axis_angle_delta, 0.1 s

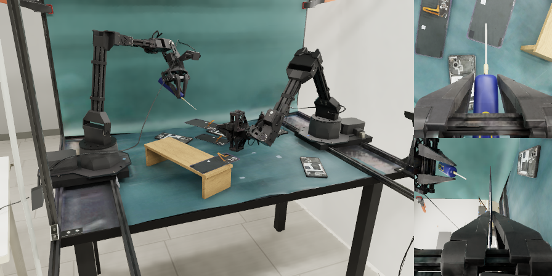R 23 8 120, 90 44 -1, 0 -2 -100, 2. L 192 120 213, -40 -15 -90, -69 70 19, 27. Camera -1128 477 553, 88 -31 -36, -33 -94 1

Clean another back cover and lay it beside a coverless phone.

right position: 1.6 -0.7 0.2; rotation: 0.00 0.00 -1.00 8.5; gripper: 0.0
left position: -2.5 -1.4 -1.4; rotation: -0.08 -0.27 -0.96 6.1; gripper: 0.0
